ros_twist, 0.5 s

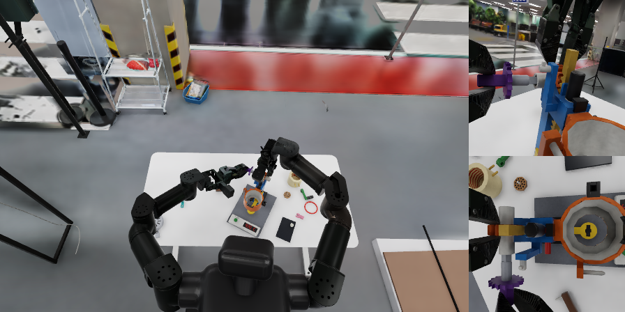R 573 -129 239, 12 -6 -99, 46 89 0, 15. L 613 -34 215, 50 -80 -34, -35 17 -92, 16. Camera -109 45 1399, 56 -1 -83, 2 -100 2

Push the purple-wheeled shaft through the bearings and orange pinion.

right_twist: {linear: {x: 0.000, y: 0.000, z: 0.000}, angular: {x: 0.00, y: 0.00, z: 0.00}}
right_gripper: {position: 0.026}
left_twist: {linear: {x: -0.001, y: -0.003, z: 0.000}, angular: {x: 0.00, y: 0.00, z: 0.00}}
left_gripper: {position: 0.000}
